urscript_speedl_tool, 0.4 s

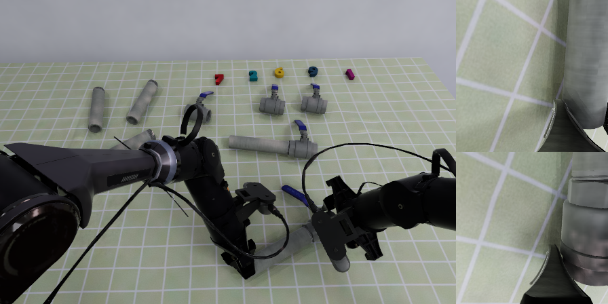R 189 528 244, -18 92 34, -40 -38 83, 43. L 16 524 164, 33 84 -43, 36 -53 -77, 32. Camera 551, -2 78 62, 100 2 0

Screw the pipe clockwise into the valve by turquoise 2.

speedl(in_tool([0.000, 0.000, 0.000, 0.00, 0.00, 0.00]), a=5) # right
rq_move(177) # right
speedl(in_tool([0.013, 0.019, 0.002, 1.51, -0.02, 0.11]), a=5) # left
rq_move(201) # left
